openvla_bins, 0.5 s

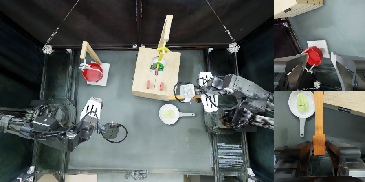R 263 20 637, -8 18 98, -6 -98 18, 21. L -162 60 605, 12 -34 93, -35 86 36, 41. Camera 881, -2 -17 -98

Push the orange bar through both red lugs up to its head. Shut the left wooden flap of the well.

130 119 148 127 136 158 38 85 164 112 55 155 80 173
